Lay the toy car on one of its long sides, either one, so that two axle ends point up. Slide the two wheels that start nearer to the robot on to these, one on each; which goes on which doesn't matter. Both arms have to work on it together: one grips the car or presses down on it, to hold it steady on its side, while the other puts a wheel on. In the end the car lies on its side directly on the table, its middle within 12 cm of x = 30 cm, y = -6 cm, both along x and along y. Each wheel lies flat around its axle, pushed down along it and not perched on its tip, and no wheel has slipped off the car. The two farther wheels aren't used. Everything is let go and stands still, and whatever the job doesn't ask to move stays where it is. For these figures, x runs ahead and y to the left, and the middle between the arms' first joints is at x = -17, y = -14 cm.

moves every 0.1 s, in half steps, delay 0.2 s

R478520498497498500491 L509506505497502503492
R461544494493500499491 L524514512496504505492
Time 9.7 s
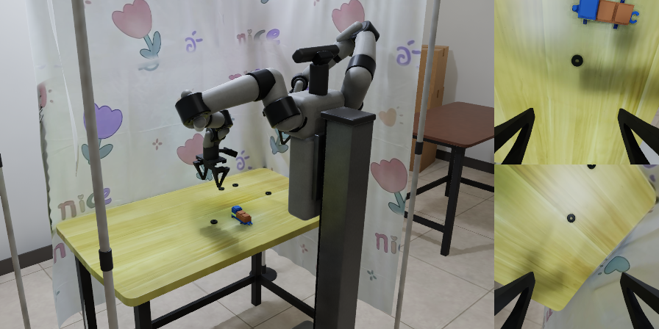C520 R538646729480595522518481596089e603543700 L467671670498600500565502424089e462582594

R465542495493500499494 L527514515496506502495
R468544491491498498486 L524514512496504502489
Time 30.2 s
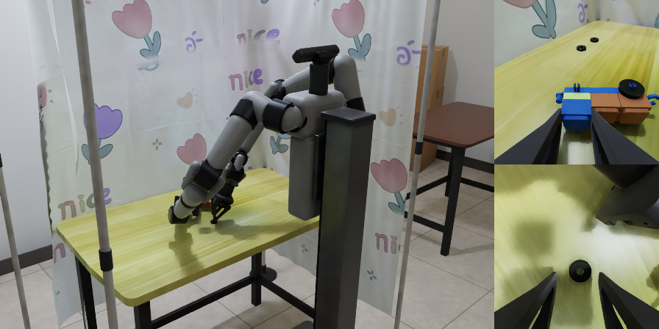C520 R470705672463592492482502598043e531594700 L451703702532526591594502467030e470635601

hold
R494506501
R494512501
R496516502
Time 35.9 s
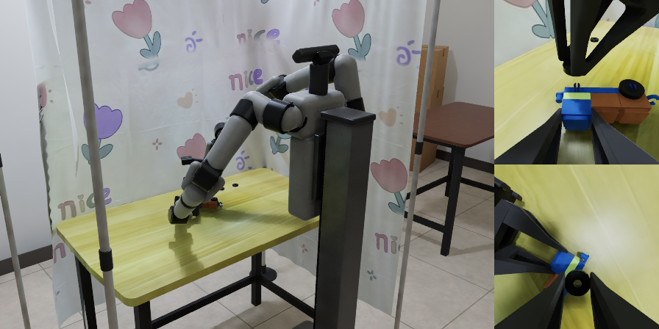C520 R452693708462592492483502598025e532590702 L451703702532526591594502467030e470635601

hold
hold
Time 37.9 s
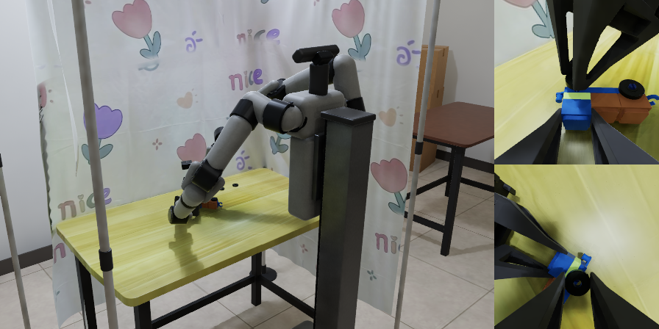C520 R453697708462592492482501598025e532593701 L451703702532526591594502467029e470635601

R500504497
R501506498
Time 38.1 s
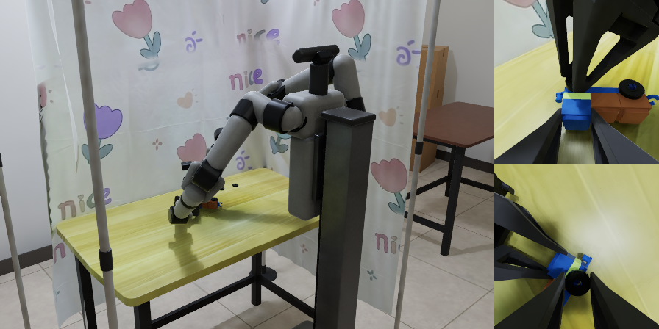C520 R452698708462592492482501598025e531594701 L451703702532526591594502467029e470635601

R501506498
R501506498
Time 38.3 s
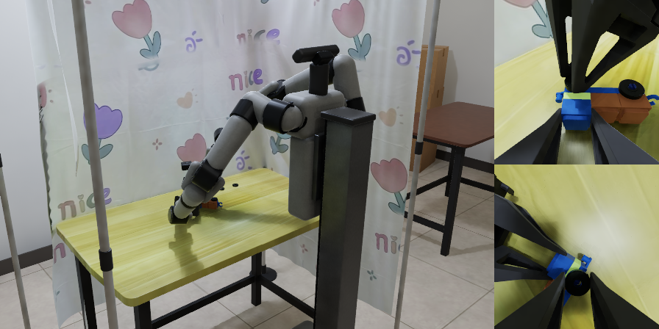C520 R452698708462592492482501598025e531594701 L451703702532526591594502467029e470635601

hold
hold
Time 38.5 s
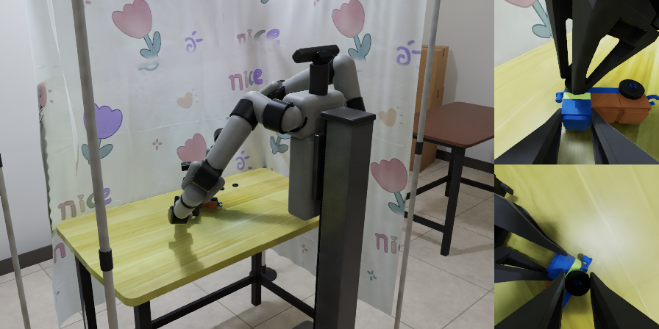C520 R452699708462592492482501598025e531594701 L451703702532526591594502467029e470635601

hold
hold
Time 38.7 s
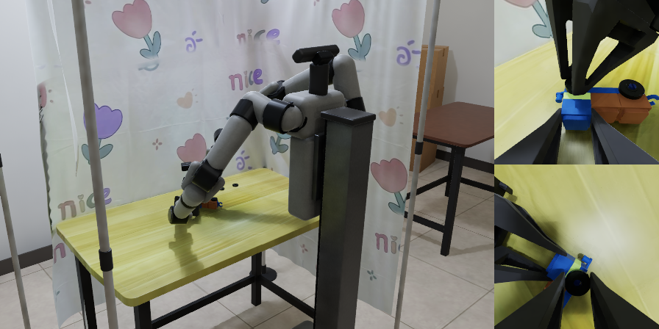C520 R452699708462592492482501598025e531595701 L451703702532526591594502467029e470635601

R501506498
R501514498
R501512498500500500516
R501504498500500500516
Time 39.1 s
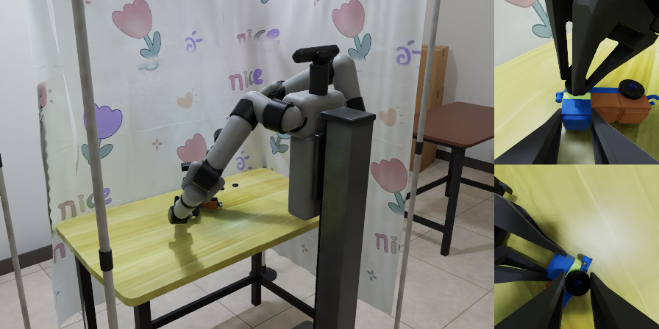C520 R452699708462592492482501598025e531595701 L451703702532526591594502467029e470635601

R501502498500500500514
hold
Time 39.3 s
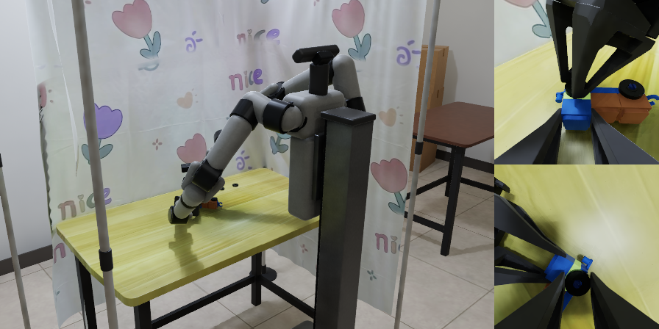C520 R452700708462592492482501598031e531596700 L451703702532526591594502467029e470635601

hold
hold
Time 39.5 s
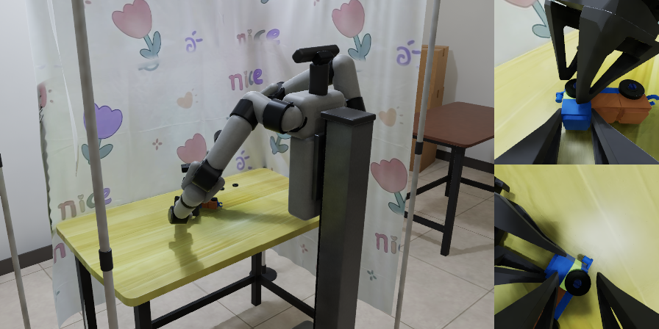C520 R452700708462592492482501598039e531596700 L451703702532526591594502467029e470635601

hold
R502478501
R500458503
R503436521 L500498500500500500514
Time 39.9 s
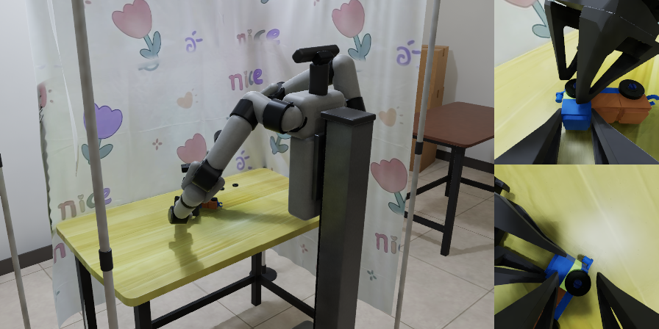C520 R452700707462592492482501598039e531595701 L451703702532526591594502467029e470635601

R505426541
R508448538 L502496501
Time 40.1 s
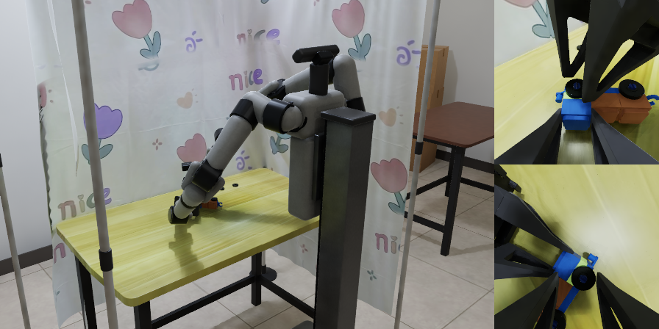C520 R453696707462592491481502598039e532592702 L451703702532526591594502467030e470635601

R507460532 L499492504
R511464525 L496490505
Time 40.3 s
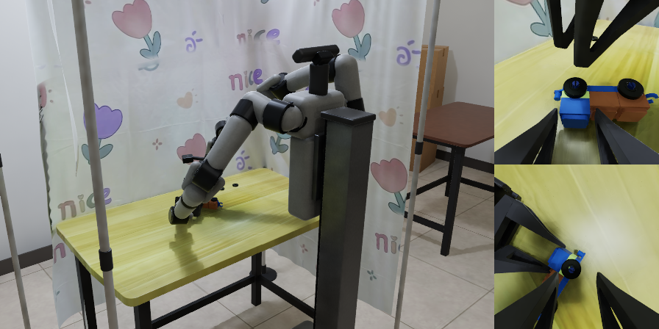C520 R453690711462592493481500598039e533587703 L452704701532526591594501467040e470635601

R507474514 L494488492
R500482516 L490484481
